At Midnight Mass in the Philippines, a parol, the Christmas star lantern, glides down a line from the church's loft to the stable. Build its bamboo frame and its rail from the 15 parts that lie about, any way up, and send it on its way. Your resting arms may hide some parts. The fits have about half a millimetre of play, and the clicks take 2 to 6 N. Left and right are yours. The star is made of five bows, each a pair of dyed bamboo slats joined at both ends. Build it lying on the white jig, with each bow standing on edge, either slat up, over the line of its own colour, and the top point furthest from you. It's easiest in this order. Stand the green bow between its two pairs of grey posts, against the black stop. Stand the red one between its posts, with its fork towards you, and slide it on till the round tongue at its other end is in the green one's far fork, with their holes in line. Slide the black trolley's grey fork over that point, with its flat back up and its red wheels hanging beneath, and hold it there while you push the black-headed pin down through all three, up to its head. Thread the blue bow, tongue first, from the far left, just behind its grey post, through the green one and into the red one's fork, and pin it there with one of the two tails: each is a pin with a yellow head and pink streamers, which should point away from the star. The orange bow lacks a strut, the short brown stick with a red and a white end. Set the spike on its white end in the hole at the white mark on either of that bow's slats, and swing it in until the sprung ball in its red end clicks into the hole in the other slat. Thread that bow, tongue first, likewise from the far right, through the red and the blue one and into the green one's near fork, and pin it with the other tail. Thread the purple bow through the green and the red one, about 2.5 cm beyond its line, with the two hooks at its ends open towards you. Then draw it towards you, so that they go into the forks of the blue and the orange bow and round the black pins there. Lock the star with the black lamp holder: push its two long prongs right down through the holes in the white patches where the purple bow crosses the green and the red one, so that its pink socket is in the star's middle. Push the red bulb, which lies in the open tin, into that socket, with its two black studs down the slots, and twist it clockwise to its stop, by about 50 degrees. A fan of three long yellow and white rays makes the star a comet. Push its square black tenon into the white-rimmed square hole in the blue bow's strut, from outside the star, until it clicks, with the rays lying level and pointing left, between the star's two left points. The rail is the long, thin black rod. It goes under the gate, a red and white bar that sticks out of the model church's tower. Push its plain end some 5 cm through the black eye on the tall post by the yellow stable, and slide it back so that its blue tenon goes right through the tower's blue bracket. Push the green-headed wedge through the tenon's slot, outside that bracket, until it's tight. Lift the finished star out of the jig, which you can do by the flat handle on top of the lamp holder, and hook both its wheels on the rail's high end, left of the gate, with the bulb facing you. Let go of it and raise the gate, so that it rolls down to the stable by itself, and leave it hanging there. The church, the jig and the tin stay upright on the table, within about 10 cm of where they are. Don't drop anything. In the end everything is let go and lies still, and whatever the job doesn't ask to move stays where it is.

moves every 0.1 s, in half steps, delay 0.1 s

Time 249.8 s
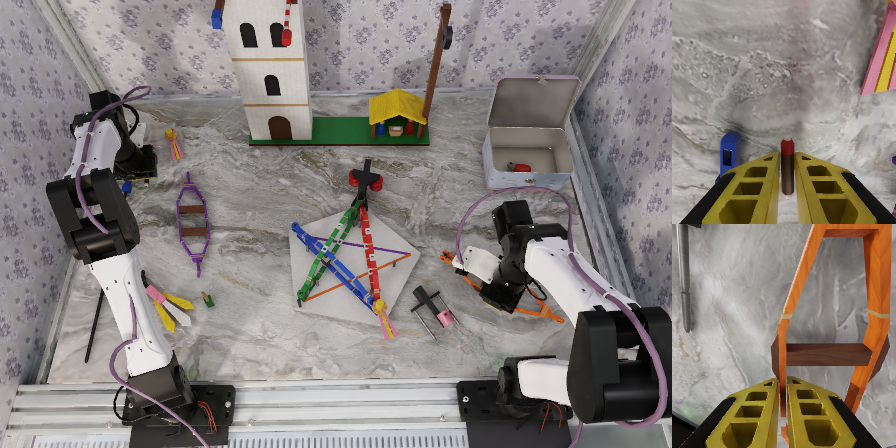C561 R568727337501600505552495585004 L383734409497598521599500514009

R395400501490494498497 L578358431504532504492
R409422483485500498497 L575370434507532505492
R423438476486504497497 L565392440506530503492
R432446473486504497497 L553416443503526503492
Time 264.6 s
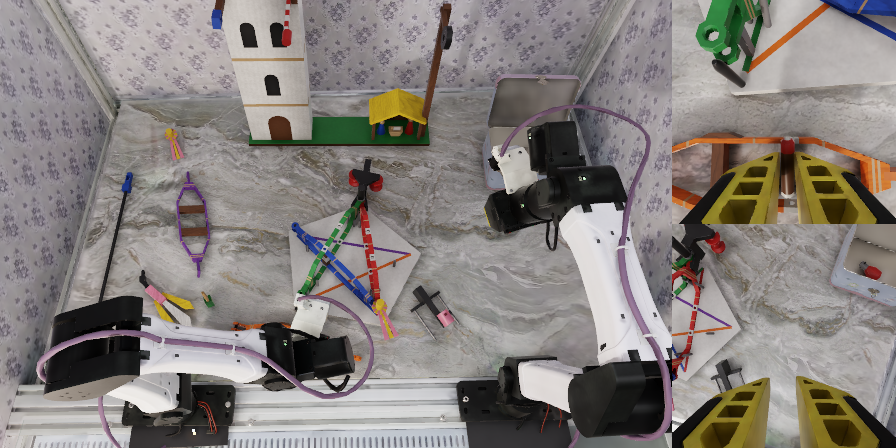C561 R566687356489591539596499529018 L480735315510586550597503475009

L504500502
hold
hold
hold
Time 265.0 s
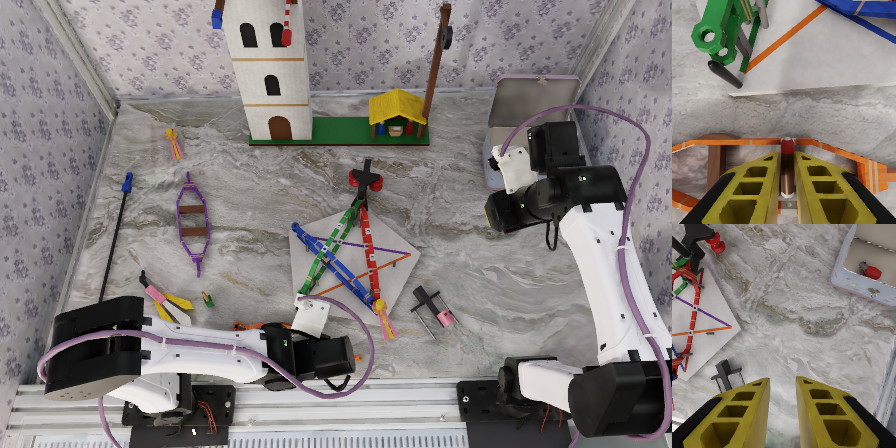C561 R566687356489591539596499529018 L481735315511586550597502475009

hold
hold
hold
hold
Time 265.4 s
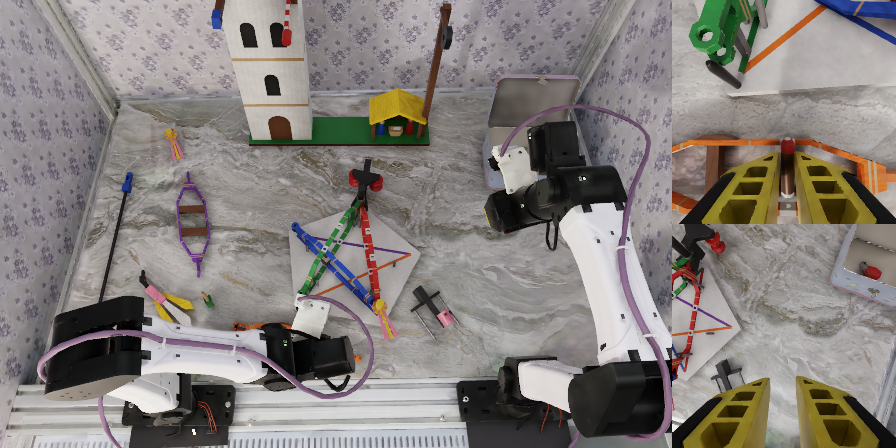C561 R566687356489591539596499529018 L481735315512586550597501475009

L499500499499502499492
L499500496
L500498494
L502496496
L503494497
L503494497
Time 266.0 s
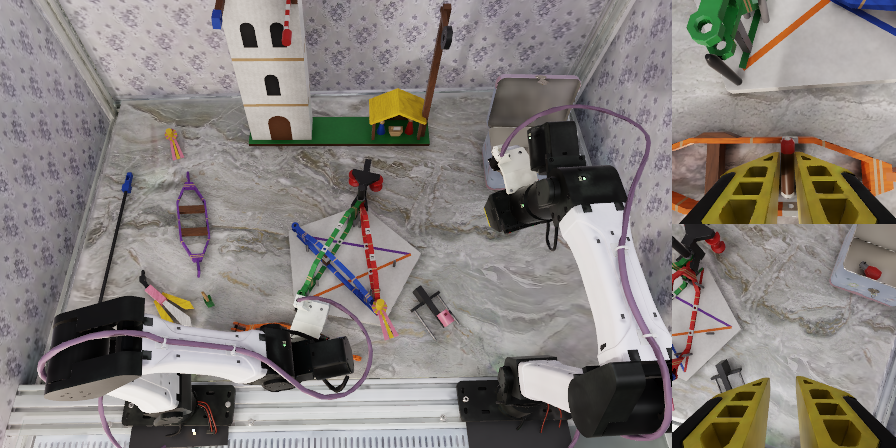C561 R566687356489591539596499529018 L480736315511586549597502475009

L503494497
L503494497
L503494497
L503496497
hold
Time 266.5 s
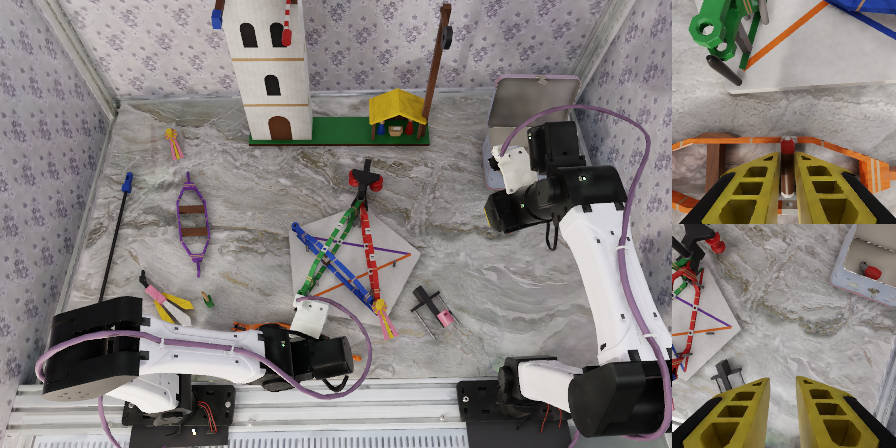C561 R566687356489591539596499529018 L480735315512586549597500475009

hold
hold
hold
hold
hold
L500498500500498500492
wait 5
L501498501501496499492
hold
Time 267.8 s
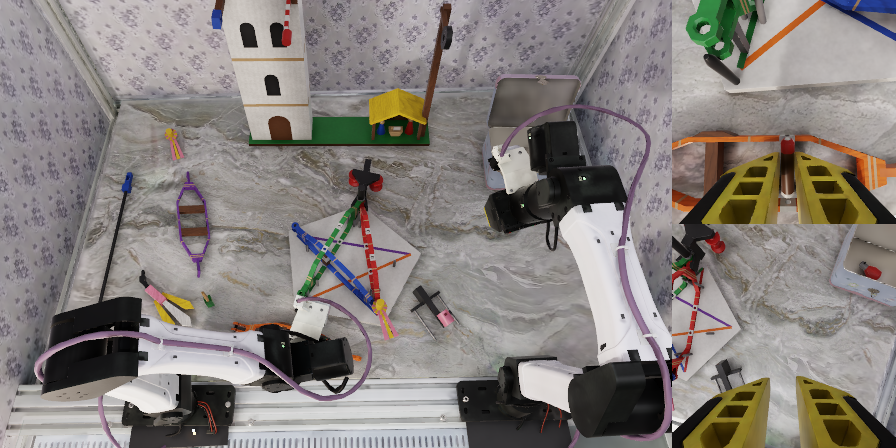C561 R566687356489591539596499529018 L481735314513586549597500475009

hold
L503498503
L503498503
L503498503
